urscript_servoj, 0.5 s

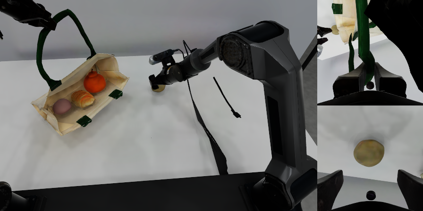R joints 20 129 -71 -3 -5 2, 476 -77 92, 63 27 -73, -42 91 -2, 84. L joints -3 88 -84 -19 56 33, 406 237 370, 56 -30 -77, 47 88 0, 14. Camera -119 -32 623, 65 -3 -76, -6 -100 0
servoj([0.3439, 2.2481, -1.2321, -0.0511, -0.0847, 0.0353]) # right
rq_move(40) # right
servoj([-0.0536, 1.5319, -1.4738, -0.3231, 0.9711, 0.5680]) # left
rq_move(219) # left

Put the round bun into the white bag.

servoj([0.3407, 2.2854, -1.2619, -0.0090, -0.1057, -0.0048]) # right
rq_move(39) # right
rq_move(255) # left
